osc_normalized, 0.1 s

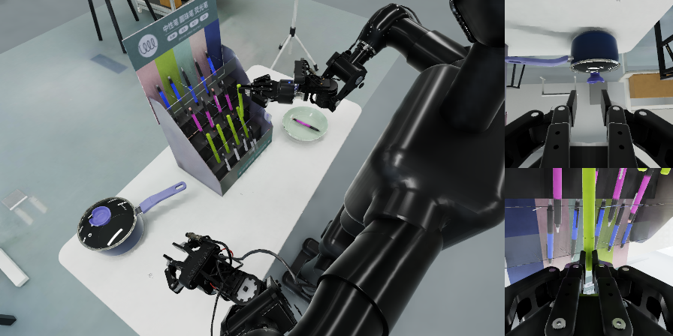R 515 -79 299, 87 49 0, -49 87 -1, 9. L 365 413 209, 87 8 -49, -7 100 4, 30. Camera 103 451 860, 32 -45 -84, -82 -58 0

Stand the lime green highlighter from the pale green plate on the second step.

[-0.010, 0.012, -0.169, -0.008, 0.039, 0.004, 1.00, 0.000, 0.000, 0.000, 0.000, 0.000, 0.000, 0.31]
